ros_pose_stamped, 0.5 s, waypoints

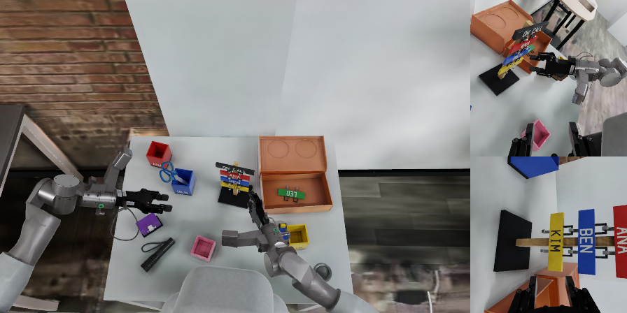R 409 -69 111, 84 30 -45, 48 -5 87, 38. L 339 180 270, 7 -88 -46, -76 -35 55, 47. Camera 15 -21 1214, 45 1 -89, 2 -100 0
right_pose: {position: {x: 0.4092, y: -0.0686, z: 0.1113}, orientation: {x: 0.560, y: 0.640, z: 0.460, w: 0.255}}
right_gripper: {position: 0.0381}
left_pose: {position: {x: 0.3391, y: 0.1803, z: 0.2695}, orientation: {x: 0.785, y: -0.340, z: 0.245, w: 0.456}}
left_gripper: {position: 0.0467}

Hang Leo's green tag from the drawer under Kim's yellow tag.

right_pose: {position: {x: 0.4144, y: -0.1960, z: 0.1661}, orientation: {x: 0.602, y: 0.715, z: 0.346, w: 0.087}}
left_pose: {position: {x: 0.3392, y: 0.1804, z: 0.2697}, orientation: {x: 0.785, y: -0.340, z: 0.244, w: 0.456}}
left_gripper: {position: 0.0479}
